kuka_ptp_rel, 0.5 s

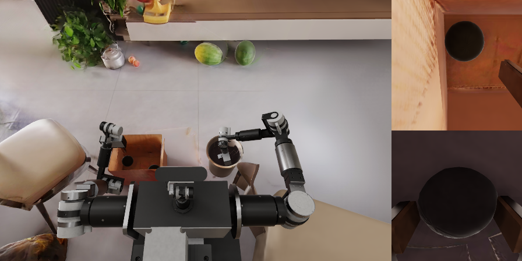R joints -7 87 -31 -77 76 68 -17, 471 -275 109, 17 -22 -96, 98 17 13, 49. L joints -114 -86 104 -107 -12 129 -20, 486 470 193, -1 -1 -100, 2 -100 1, 74. Camera -200 -38 1491, 55 -1 -84, -1 -100 1

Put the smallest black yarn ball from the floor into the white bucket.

R: PTP_REL {A1 -6.10, A2 0.70, A3 -1.67, A4 6.76, A5 -3.13, A6 -3.89, A7 -2.15}
R: GRIP(45.5)
